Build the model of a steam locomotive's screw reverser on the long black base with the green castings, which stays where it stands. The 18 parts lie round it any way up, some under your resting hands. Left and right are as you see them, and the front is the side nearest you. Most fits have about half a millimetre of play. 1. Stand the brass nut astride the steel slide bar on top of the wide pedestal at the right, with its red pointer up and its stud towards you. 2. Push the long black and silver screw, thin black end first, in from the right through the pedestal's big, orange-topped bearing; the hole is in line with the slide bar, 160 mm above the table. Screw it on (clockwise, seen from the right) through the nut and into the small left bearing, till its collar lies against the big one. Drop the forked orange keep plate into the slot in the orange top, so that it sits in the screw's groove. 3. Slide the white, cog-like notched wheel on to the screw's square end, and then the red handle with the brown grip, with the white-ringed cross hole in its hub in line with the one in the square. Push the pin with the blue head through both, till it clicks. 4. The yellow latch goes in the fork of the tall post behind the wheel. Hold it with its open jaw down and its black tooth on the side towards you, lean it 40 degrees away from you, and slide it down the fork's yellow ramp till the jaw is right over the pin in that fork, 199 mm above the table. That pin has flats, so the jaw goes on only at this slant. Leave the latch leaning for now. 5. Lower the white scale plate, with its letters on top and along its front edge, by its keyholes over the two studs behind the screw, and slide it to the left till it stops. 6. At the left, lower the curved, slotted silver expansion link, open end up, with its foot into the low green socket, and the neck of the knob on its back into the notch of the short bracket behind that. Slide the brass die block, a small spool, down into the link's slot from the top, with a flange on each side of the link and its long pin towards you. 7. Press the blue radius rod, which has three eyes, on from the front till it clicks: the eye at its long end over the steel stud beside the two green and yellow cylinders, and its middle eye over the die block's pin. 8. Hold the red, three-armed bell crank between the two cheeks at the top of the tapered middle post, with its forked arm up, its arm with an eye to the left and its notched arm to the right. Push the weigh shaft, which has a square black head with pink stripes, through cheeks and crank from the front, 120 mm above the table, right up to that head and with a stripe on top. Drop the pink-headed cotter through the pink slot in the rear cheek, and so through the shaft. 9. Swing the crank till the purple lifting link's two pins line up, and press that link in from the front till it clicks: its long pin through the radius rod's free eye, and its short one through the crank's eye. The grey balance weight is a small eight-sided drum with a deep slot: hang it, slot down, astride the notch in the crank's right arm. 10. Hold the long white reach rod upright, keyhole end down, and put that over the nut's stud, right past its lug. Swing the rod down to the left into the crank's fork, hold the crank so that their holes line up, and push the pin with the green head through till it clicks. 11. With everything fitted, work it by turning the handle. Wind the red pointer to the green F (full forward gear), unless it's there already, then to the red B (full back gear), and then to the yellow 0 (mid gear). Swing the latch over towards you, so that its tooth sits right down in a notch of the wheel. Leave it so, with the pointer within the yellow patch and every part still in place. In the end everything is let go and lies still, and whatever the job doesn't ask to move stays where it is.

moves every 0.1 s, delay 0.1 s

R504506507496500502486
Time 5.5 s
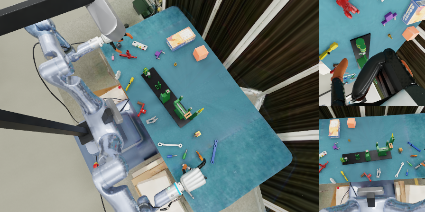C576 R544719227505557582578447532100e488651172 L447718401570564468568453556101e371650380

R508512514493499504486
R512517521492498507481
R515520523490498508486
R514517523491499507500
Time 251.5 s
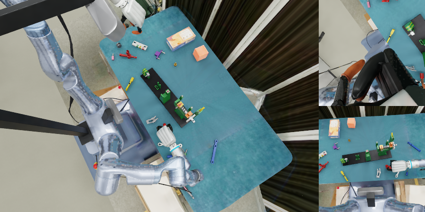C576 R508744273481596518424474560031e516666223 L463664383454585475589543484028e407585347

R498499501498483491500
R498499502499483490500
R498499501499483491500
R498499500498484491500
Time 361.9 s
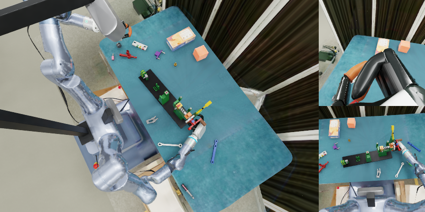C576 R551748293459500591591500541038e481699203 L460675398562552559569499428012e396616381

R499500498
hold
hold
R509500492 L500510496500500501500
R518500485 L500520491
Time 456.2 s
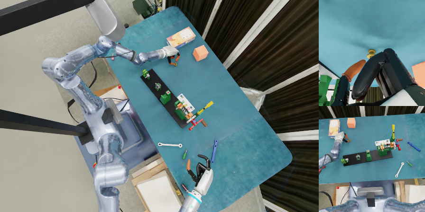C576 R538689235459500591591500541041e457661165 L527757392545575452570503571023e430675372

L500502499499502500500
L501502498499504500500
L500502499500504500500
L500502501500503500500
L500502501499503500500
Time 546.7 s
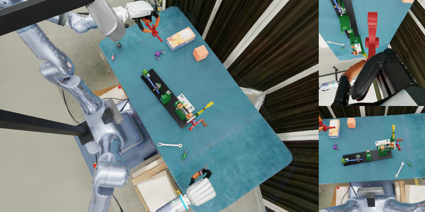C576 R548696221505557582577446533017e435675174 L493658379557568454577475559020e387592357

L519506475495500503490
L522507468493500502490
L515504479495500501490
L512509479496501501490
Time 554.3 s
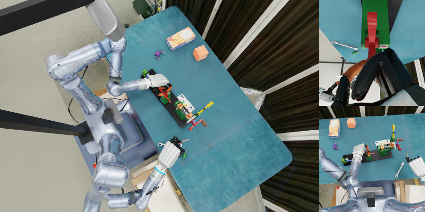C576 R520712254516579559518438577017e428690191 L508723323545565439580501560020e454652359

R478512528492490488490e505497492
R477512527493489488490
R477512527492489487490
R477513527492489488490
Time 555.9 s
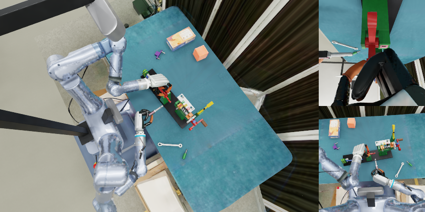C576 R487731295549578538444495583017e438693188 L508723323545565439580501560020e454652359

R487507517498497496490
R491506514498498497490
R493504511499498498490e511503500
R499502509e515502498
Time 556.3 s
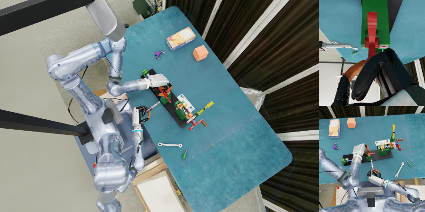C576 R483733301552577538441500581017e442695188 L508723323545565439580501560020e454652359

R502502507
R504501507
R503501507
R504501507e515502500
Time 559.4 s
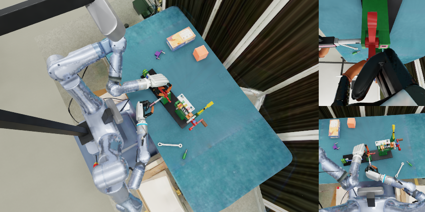C576 R488734309549580536440501580017e463695187 L508723323545565439580500560020e454652359

hold
R501500499
hold
hold
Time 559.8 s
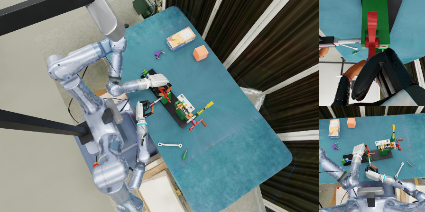C576 R487734309549580535440501580017e464695187 L508723323545565439580500560020e454652359

L500501500
L500501500
L500501500
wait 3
R501501500
R502502499
R502502500
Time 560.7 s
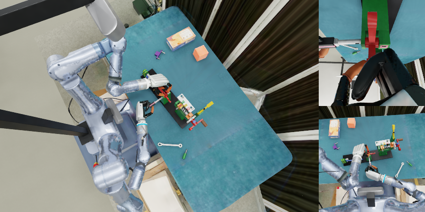C576 R488734308549580536440501580017e464695187 L508723323545565439580500560020e454652359

R502501501
R502502502
R503502502
R504501502
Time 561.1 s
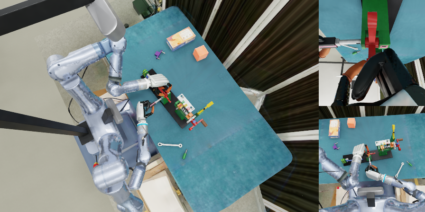C576 R488734309549580536440501580017e464695187 L508723323545565439580500560020e454652359

R500500500
R500500500
hold
hold
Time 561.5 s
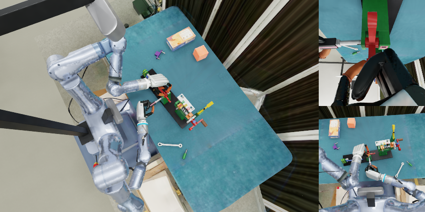C576 R488734309549580536440501580017e465695188 L508723323545565439580500560020e454652359

hold
hold
R501501501
hold
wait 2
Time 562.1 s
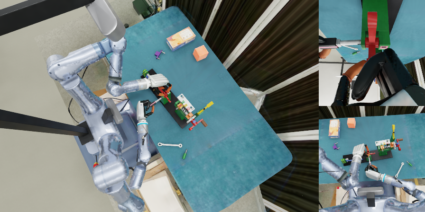C576 R488734309549580536440501580017e466695188 L508723323545565439580500560020e454652359

R506500504
R506499504
R504500502
R502500501
R501500501
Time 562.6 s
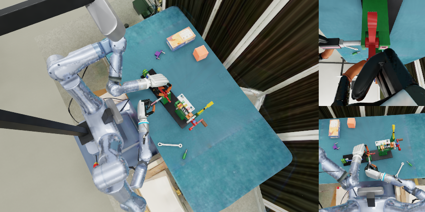C576 R490734310548580536440501580017e467695189 L508724324545565439580501560020e454652359

R501501501
R502502501
R502502501
R501502500
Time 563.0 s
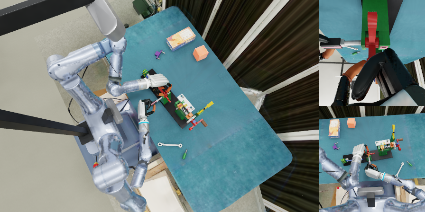C576 R490734311549580536440501580017e467696189 L508723324545565439580501560020e454652359

R501502499
R502501499
R502501499e506498499
R502501499e507497499
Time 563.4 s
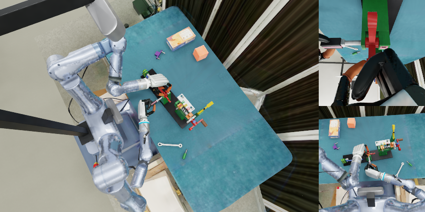C576 R490734311549580536440501580017e468696189 L508723323545565439580501560020e454652359

R502500499
R502500499
R502499500
R502499500
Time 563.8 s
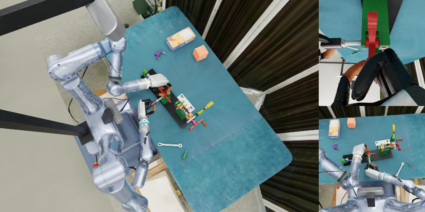C576 R490734311549580536439501580017e469695189 L508723323545565439580501560020e454652359

R502499501
R502500501
R501501500
R501501499
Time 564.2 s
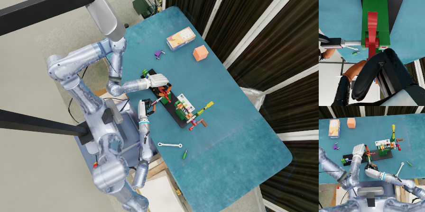C576 R490734311548580536439501580017e470695189 L508723323545565439580501560020e454652359

R500500499
hold
R502500500
R503500501
R503500501
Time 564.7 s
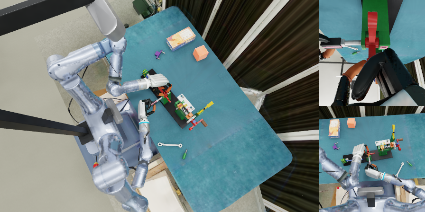C576 R490734311549580536440501580017e469695189 L508723323545565439580501560020e454652359

R500500500
hold
hold
hold
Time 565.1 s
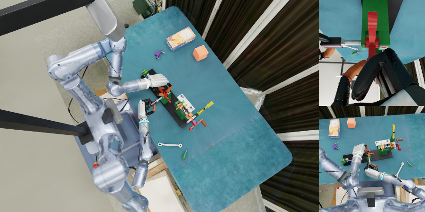C576 R490734311549580535440501580017e470695189 L508723323545565439580501560020e454652359

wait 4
L498500502494501495490
L496500504488501491490
L495500505487501490490
L495500505488500490490
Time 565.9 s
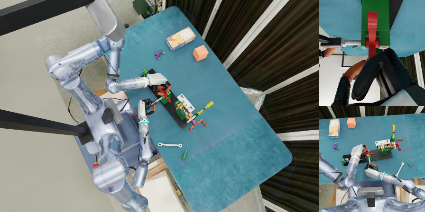C576 R490734311549580535440501580017e469695189 L507723325550553432580501560020e450655364

L495501505488500490490
L496502505487501489490
L496502505487501489490
L496502505488501490490
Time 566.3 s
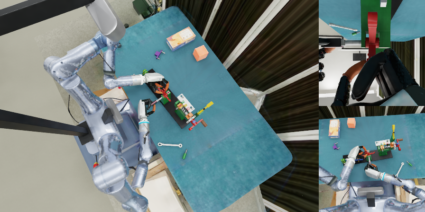C576 R490734311549580535440501580017e469695189 L505724327557530424580501560020e441662371

L498502503494501494490
L498502503494500494490
L497503505489500491490
L497502503494500494490
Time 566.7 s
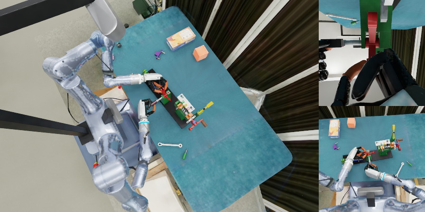C576 R490734311549580535440501580017e469695189 L504725328559512420580501560020e435667374

hold
hold
hold
hold
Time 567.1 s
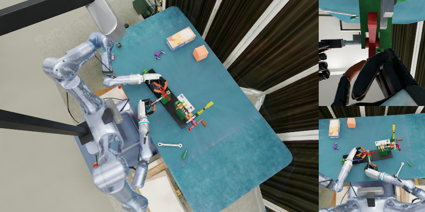C576 R490734311549580535440501580017e469695189 L504725329560508420580500560020e432669374

L500500501500500499517
L500500501500500499517
L500500500500500500512
L500501503
L500501504
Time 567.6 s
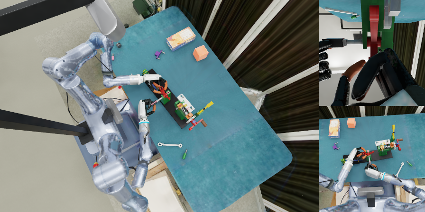C576 R490734311549580535440501580017e469695189 L504725327559507419581500559026e432670374

L501501505
L501501505
L501500504
L501500504
L501500504
L500500504
L500500504
L500500503
L500501503
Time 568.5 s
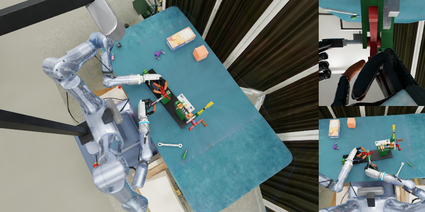C576 R490734311549580535440501580017e469695189 L504725328559507420580500559026e432670374

L500501503
L500500502
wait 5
R502501502
R505501503
R507501503
R506501504
R506501504
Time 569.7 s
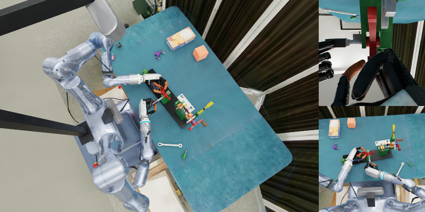C576 R492734312549580535440501580017e471695190 L504725328559507420580500560026e432669374

R505501503
R504501502
R504501502
R504500502
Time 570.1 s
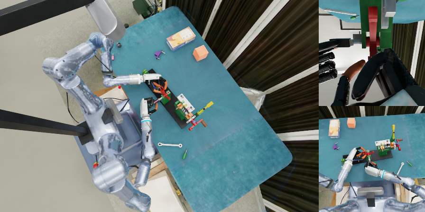C576 R494734313549580535440501580017e472696191 L504725328559507420580500560026e432669374

R503500502
R504501502
R505501502
R506500503e509498503
